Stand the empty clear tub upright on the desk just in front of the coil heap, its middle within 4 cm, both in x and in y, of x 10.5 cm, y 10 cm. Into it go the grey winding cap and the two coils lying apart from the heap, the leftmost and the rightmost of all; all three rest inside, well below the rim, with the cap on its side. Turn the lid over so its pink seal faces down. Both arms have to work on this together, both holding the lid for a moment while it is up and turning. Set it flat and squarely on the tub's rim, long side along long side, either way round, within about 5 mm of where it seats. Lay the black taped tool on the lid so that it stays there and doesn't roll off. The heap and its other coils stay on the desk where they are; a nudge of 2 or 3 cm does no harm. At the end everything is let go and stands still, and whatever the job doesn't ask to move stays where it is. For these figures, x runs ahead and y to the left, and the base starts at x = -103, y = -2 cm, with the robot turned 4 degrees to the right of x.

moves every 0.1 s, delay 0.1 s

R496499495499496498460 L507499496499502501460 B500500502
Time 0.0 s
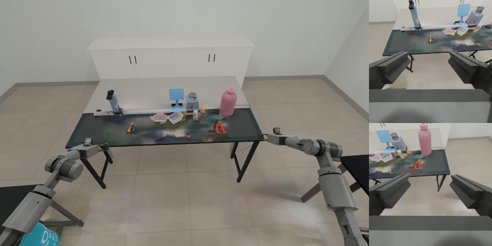C546 R611688413498568574600503500076e617640273 L381696401500565576600501500075e379641258 E500547

R494502489498493497460 L511492496500505503460
R489502484498490495465 L518492492499507505460
R486502480497487494485 L523492489497508506471
R478501472496481491500 L535490481496513508490e488497500
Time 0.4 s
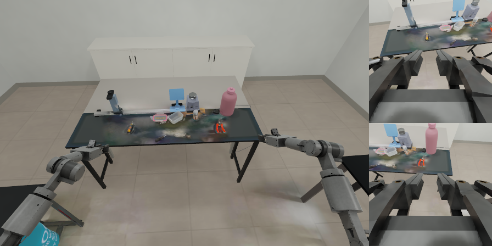C546 R605687409493569572599497513027e621639272 L388696397503568573600505492024e379641257 E500547

R471501465496475488500 L545489475495517510500e486497501
R464501458495470486500 L553490468493520512500
R461499455494467484500 L561488466492522513500
R460498454494466483500 L565488464492523513500
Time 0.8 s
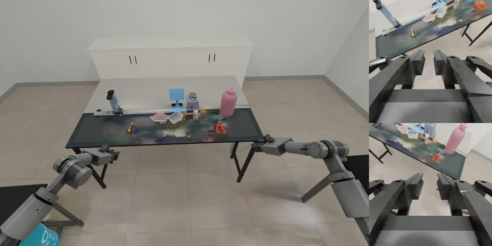C546 R591687394479575562583480552028e632638270 L409694383510577563592517465018e377640258 E500547

R460499453494466484500 L565487465492523513500
R459498454494465484500 L566487464492523513500
R459497454494465483500 L567486465492523513500
R459496455494466483500 L566486465492523513500e531492542
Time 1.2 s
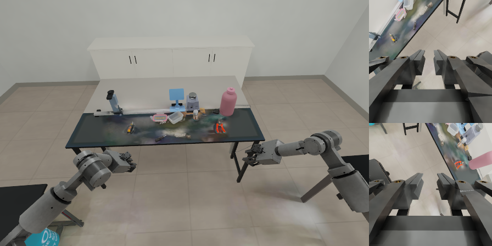C546 R570685371472587540532469590028e637634281 L440691364513589545566526429018e386639270 E500547

R459496455494466483500 L567486466493523513500e535488545
R459496456495465484500 L565487466493523513500
R458496457495465484500 L567487466492523512500
R462497460495469485500 L561488470493521511500
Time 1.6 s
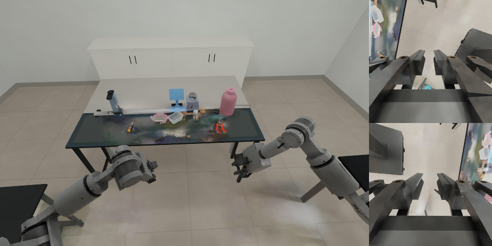C546 R555684354477595522481473594028e630632295 L465688349509595530537525410018e401635284 E500547

R465496465495473487500 L555488473494518510500e544473536
R474497472496479490500 L541490481496514508500e531474534
R480497479497484492500 L531491489498511506500
R487499485498489494500 L523493492498507503500
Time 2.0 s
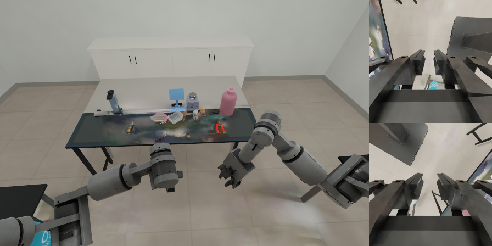C546 R541682340488599511443484581028e614629306 L485685338501598519510519402018e419626296 E500547

R490499488499492496500 L519493493498506502500e512484518
R496500493499496497500 L511494499500504501500e504488517
R500501497 L503496505
R502502499 L501497505
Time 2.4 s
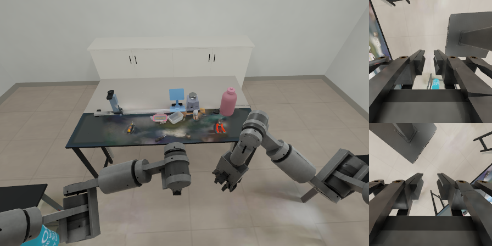C546 R537682336492599509434489575028e608627309 L491684334499599516502516401018e424621300 E500547

R502501500 L501497504
R502501500 L501497504
R502501499 L501497504
L501498503
L501499502
hold
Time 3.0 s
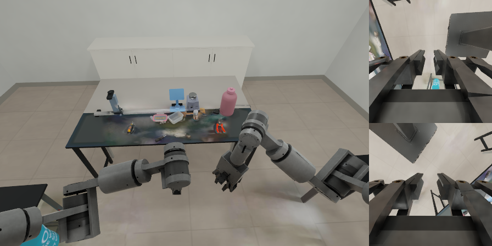C546 R538682336493599508434489575028e608627310 L491684335499599517502517401018e424621301 E500547

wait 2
B505501500
B510503500
B514504500
B518505500
B519506500
B519506500
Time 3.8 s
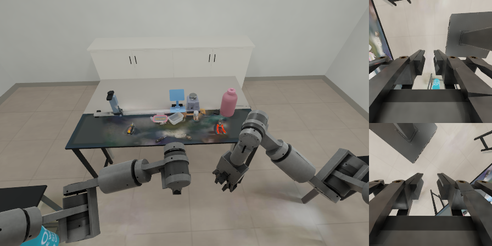C545 R539683337493599508436489576028e608628309 L492685337499599517501517401018e425622303 E500547

B519506500
B519506500
B519506500
B519506500
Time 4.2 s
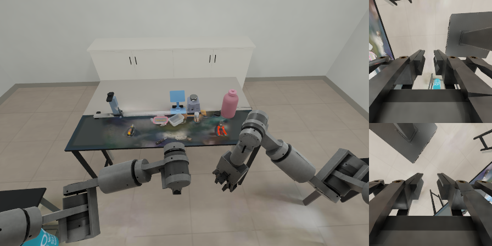C545 R538682336493599508435489576028e608627308 L491684336499599517501517401018e424621302 E500547

B519506500
B520507500
B520507500
B520507500
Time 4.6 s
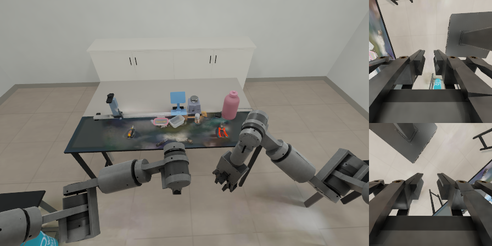C546 R540684336493599508435489575028e610630308 L493686335499599517502517401018e426623301 E500547

B519506500
B519506500
B519506500
B519506500
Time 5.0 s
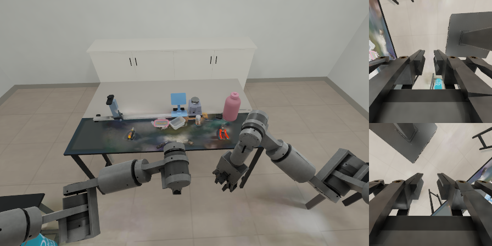C547 R539686333493599508436489576028e609631305 L492688333499599517501517401018e425625299 E500547

B519506500
B519506500
B519506500
B519507500
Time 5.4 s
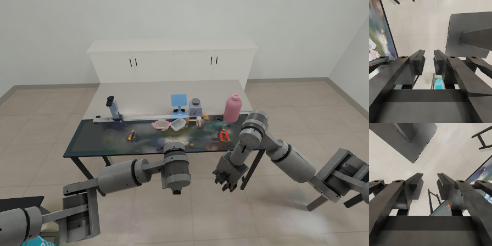C545 R541682338493599508435489575028e611628311 L495684337499599517502517401018e428621303 E500547

B520507500
B520507500
B520506500
B519506500
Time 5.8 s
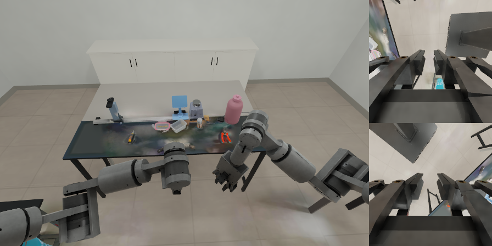C545 R539686337493599508436489576028e608631309 L492688337499599517501517401018e425625303 E500547

B519506500
B519506500
B519506500
B519506500
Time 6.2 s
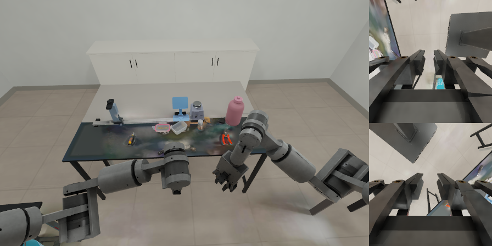C545 R534682338493599508435489575028e604628310 L487684337499599517502517401018e420621303 E500547

B519507500
B519507500
B520507500
B520506500
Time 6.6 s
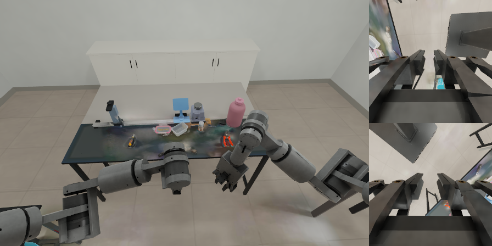C545 R541683334493599508435489576028e611629306 L494685333499599517501517401018e427622300 E500547

B520506500
B520506500
B519506500
B519506500
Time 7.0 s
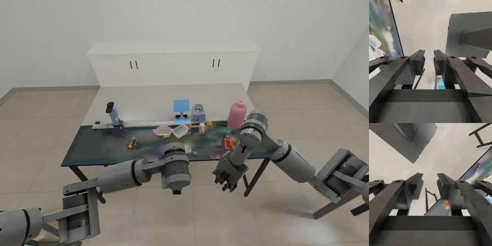C545 R540680339493599508435489575028e610626311 L493682338499599517502517401018e426619304 E500547

B519506500
B519507500
B519507500
B519507500
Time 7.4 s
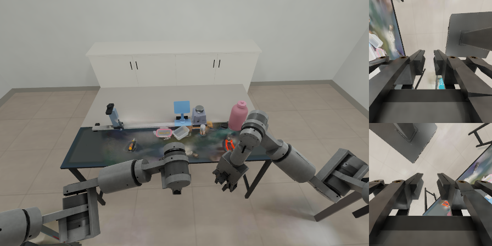C546 R541683340493599508436489576028e610628312 L494685340499599517501517401018e427622307 E500547

B519506500
B519506500
B519506500
B520506500
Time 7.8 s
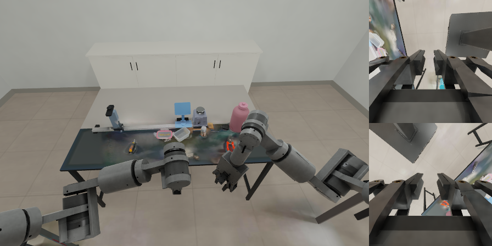C546 R538684335493599508435489575028e608630307 L492686334499599517502517401018e424624300 E500547

B520506500
B520506500
B519506500
B519507500
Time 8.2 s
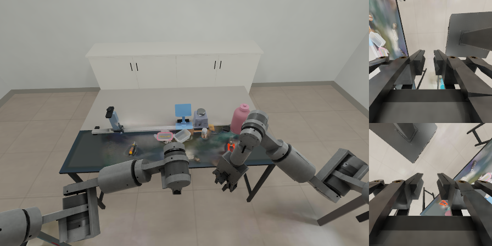C546 R539681336493599508435489575028e609626308 L492683335499599517502517401018e425620301 E500547

B519507500
B519507500
B519506500
B519506500
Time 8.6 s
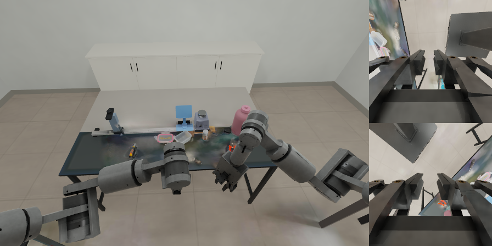C545 R539683338493599508436489576028e609628310 L492685338499599517501517401018e425622305 E500547

B519506500
B520506500
B520506500
B520506500
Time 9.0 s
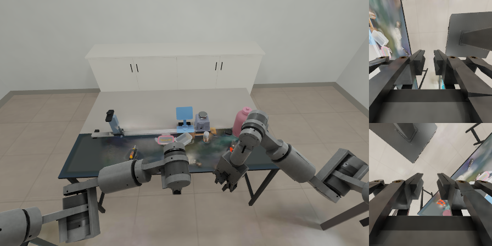C545 R539682335493599508436489576028e609628307 L493684335499599517500517401018e425621302 E500547

B519507500
B519507500
B519507500
B519506500
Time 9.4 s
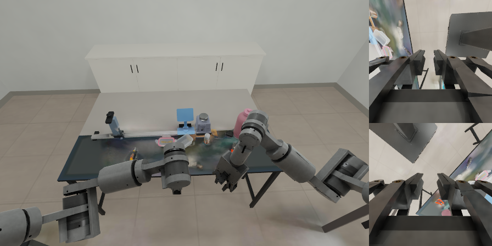C546 R537684335493599508435489576028e607629307 L490686335499599517501517401018e423623301 E500547

B520506500
B519506500
B519506500
B519506500
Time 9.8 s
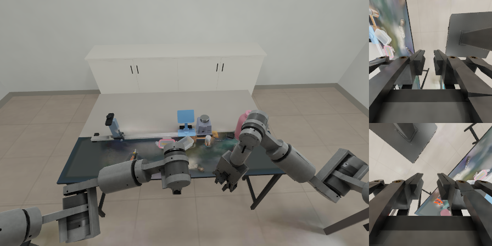C546 R537685332493599508436489576028e606631304 L490687331499599517501517401018e423625298 E500547

B519506500
B520506500
B520507500
B520507500
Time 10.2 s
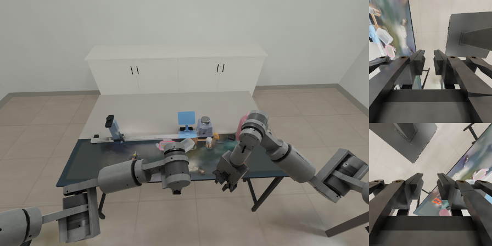C546 R539683334493599508435489575028e609629307 L492685334499599517502517401018e425622300 E500547

B519507500
B519506500
B519506500
B519506500
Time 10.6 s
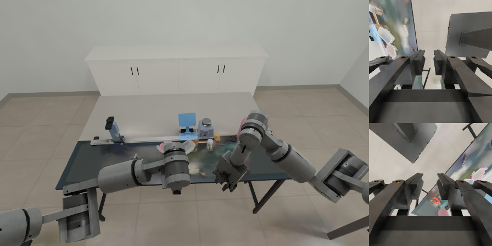C546 R539685332493599508435489576028e609631304 L493687332499599517501517401018e425624298 E500547

B519506500
B519506500
B520506500
B520507500
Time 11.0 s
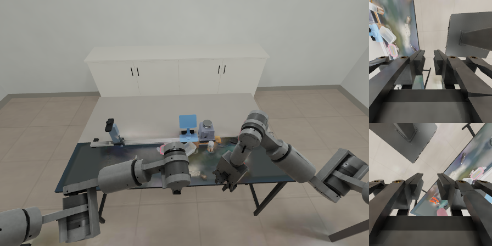C546 R540685338493599508435489575028e610631311 L493687337499599517502517401018e426624303 E500547

B520507500
B520507500
B519506500
B519506500
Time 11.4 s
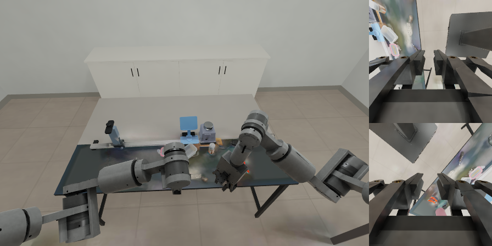C546 R539682336493599508435489576028e608627308 L492684336499599517501517401018e424621302 E500547

B519506500
B519506500
B519506500
B519507500
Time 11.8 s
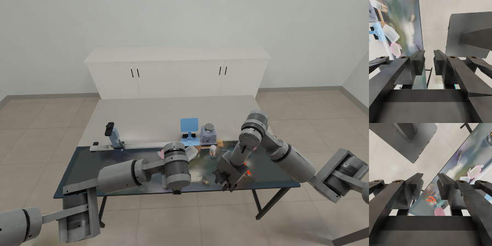C545 R536682336493599508435489576028e605627309 L489684336499599517501517401018e422621302 E500547

B519507500
B519507500
B520506500
B520506500
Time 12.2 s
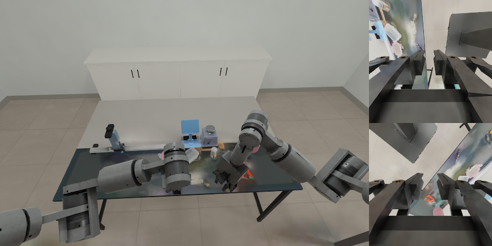C546 R539684336493599508436489576028e608630308 L492686336499599517500517401018e425623303 E500547

B520506500
B519506500
B519506500
B519506500
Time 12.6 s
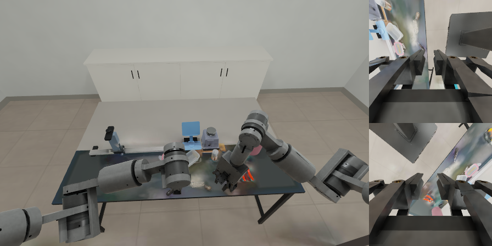C546 R537684336493599508435489575028e606629308 L490686336499599517501517401018e423623302 E500547

B519506500
B519507500
B519507500
B519507500
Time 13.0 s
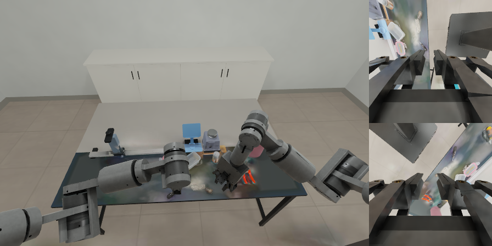C546 R537684334493599508436489576028e606629306 L490686334499599517501517401018e423623300 E500547

B520506500
B520506500
B520506500
B519506500
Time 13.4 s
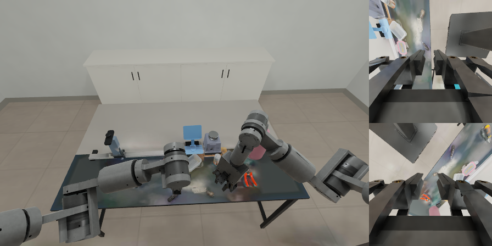C546 R537682334493599508435489576028e607627306 L491684333499599517501517401018e423621299 E500547

B519506500
B519506500
B519506500
B519507500
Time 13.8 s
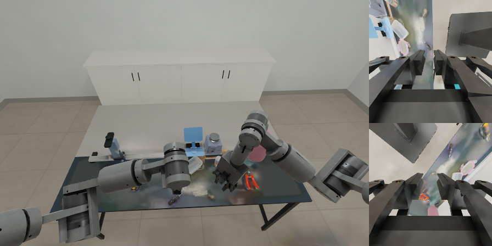C546 R538682335493599508435489576028e608627307 L491684335499599517501517401018e424621301 E500547

B519507500
B519507500
B520506500
B520506500
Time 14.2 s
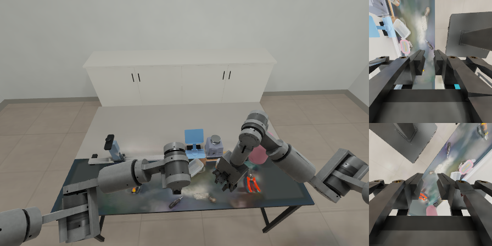C546 R541686337493599508435489575028e611631309 L494688336499599517502517401018e427625302 E500547

B520506500
B519506500
B519506500
B519506500
